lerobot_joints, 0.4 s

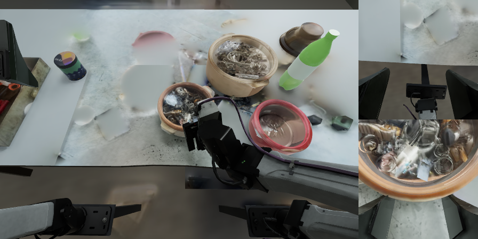R joints 52 87 32 20 24 17, 273 -60 52, 78 33 -53, 39 -92 0, 71. L joints 12 86 110 -86 5 9, 277 361 305, 47 2 -88, 3 -100 -1, 85. Camera 55 0 564, 45 1 -89, 1 -100 0
{"right_j1.pos": 51.9, "right_j2.pos": 86.9, "right_j3.pos": 31.5, "right_j4.pos": 20.0, "right_j5.pos": 24.3, "right_j6.pos": 16.5, "right_grip.pos": 81, "left_j1.pos": 12.4, "left_j2.pos": 85.6, "left_j3.pos": 109.6, "left_j4.pos": -86.0, "left_j5.pos": 4.6, "left_j6.pos": 9.2, "left_grip.pos": 98}

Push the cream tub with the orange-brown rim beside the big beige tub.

{"right_j1.pos": 50.8, "right_j2.pos": 100.7, "right_j3.pos": 41.1, "right_j4.pos": 39.1, "right_j5.pos": 34.7, "right_j6.pos": 17.9, "right_grip.pos": 81, "left_j1.pos": 12.4, "left_j2.pos": 85.6, "left_j3.pos": 109.6, "left_j4.pos": -86.0, "left_j5.pos": 4.6, "left_j6.pos": 9.2, "left_grip.pos": 99}
